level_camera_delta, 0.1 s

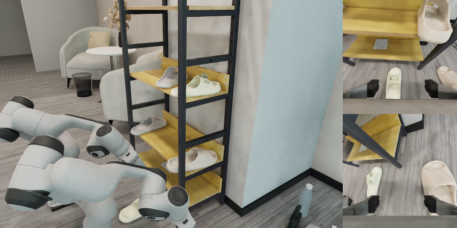R 9 830 795, -5 88 48, 63 40 -67, 78. L -161 725 1034, 46 84 28, 58 -5 -81, 76. Camera 1048, 0 39 92, 100 0 0

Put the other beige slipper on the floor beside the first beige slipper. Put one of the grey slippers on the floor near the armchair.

R493461530499499506499 L509438509500498499502
